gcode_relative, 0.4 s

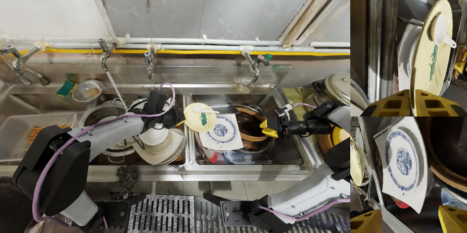R 328 -412 77, 22 75 -62, -11 -61 -78, 56. L 374 -41 80, 20 -78 -60, 14 -58 80, 5. Camera 106 0 618, 47 0 -88, 0 -100 0

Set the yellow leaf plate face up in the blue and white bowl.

T1 G91 G1 X0.0 Y0.0 Z0.0 A0.0 B0.0 C0.0 S56.7
T2 G91 G1 X-8.7 Y-59.7 Z-1.0 A1.2 B0.6 C-3.6 S0.0
